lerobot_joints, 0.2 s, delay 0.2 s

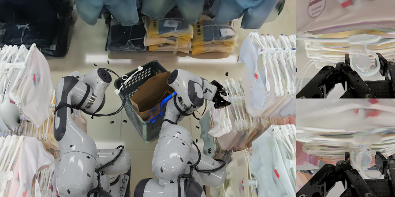R joints -27 -52 28 -162 -36 120 93, 312 -364 963, 5 -80 -60, 100 7 0, 46. L joints 4 -56 4 -162 49 103 -103, 254 409 969, -4 70 -71, -100 -6 0, 47. Camera -256 -22 1996, 48 3 -88, 3 -100 -1
{"right_j1.pos": -27.3, "right_j2.pos": -52.1, "right_j3.pos": 27.8, "right_j4.pos": -162.2, "right_j5.pos": -35.5, "right_j6.pos": 119.7, "right_j7.pos": 93.3, "right_grip.pos": 52, "left_j1.pos": 3.6, "left_j2.pos": -55.5, "left_j3.pos": 3.7, "left_j4.pos": -161.7, "left_j5.pos": 49.3, "left_j6.pos": 103.0, "left_j7.pos": -102.9, "left_grip.pos": 54}

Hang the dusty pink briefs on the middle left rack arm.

{"right_j1.pos": -28.7, "right_j2.pos": -51.1, "right_j3.pos": 26.0, "right_j4.pos": -162.3, "right_j5.pos": -37.8, "right_j6.pos": 121.7, "right_j7.pos": 93.0, "right_grip.pos": 6, "left_j1.pos": 4.0, "left_j2.pos": -55.3, "left_j3.pos": 7.1, "left_j4.pos": -161.5, "left_j5.pos": 52.2, "left_j6.pos": 104.1, "left_j7.pos": -101.8, "left_grip.pos": 8}
